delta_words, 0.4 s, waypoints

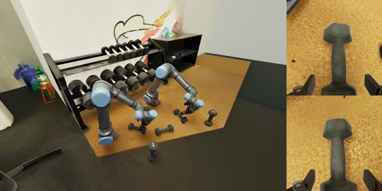R 479 971 1053, -24 86 45, 93 9 34, 87. L -35 970 865, -41 85 32, 36 -17 92, 88. Camera 1029, 0 55 83, 100 0 0

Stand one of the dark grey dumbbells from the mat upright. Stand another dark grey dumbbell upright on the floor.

R left 19 down 63 away 34 tipaway 0 close 30 L left 32 down 64 away 26 close 31
